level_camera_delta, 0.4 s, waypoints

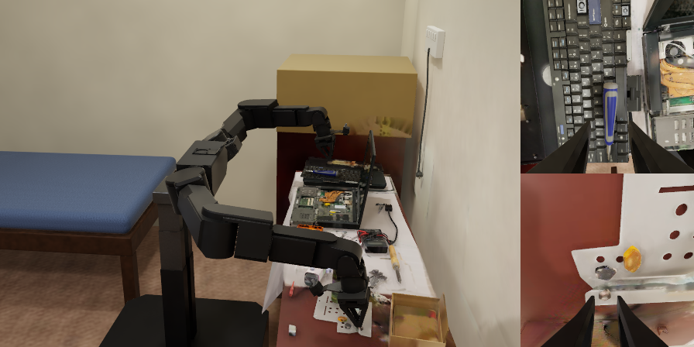R 238 780 1106, 19 98 -5, 28 0 96, 22. L 279 677 2067, 28 96 -4, -27 4 -96, 37. Base. Camera 807, 0 34 94, 100 0 0

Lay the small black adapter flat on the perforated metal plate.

R505384511500505497501 L500500500500500500501
